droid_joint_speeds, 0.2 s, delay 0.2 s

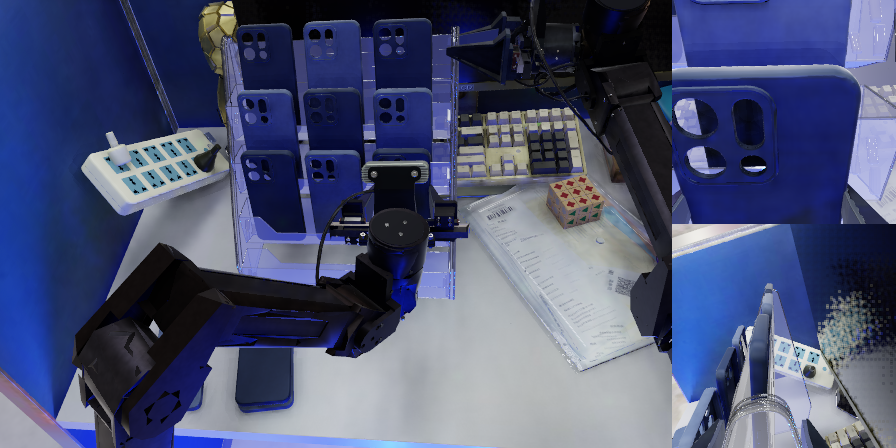R joints 10 167 179 3 -76 31, 578 -32 301, 6 100 5, 95 -5 -30, 41. L joints -42 111 60 41 -39 -7, 458 40 164, 99 -4 -15, -4 -100 0, 71. Camera -121 2 766, 65 15 -74, 9 -99 -12

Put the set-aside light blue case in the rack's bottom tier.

[0.00, 0.00, 0.00, 0.00, 0.00, 0.00, 0.71, 0.00, -0.01, -0.02, 0.01, -0.01, 0.03, 0.02]
